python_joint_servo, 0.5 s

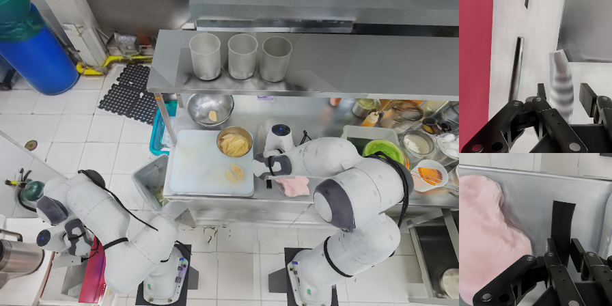R joints 23 7 -1 -148 5 147 12, 380 -136 63, -13 -1 -99, -8 100 0, 23. L joints 52 77 21 -98 -72 156 118, 81 799 -284, 1 -6 -100, -15 99 -6, 43. Camera -97 39 1218, 46 1 -89, 3 -100 1
right.servo_j([0.404, 0.114, -0.010, -2.576, 0.090, 2.569, 0.216])
right.gripper.move(0.023)
left.servo_j([0.915, 1.346, 0.360, -1.716, -1.256, 2.727, 2.067])
left.gripper.move(0.043)

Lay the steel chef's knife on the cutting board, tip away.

right.servo_j([0.405, 0.062, -0.014, -2.595, 0.066, 2.557, 0.240])
right.gripper.move(0.000)
left.servo_j([0.908, 1.382, 0.364, -1.697, -1.232, 2.714, 2.032])
left.gripper.move(0.044)
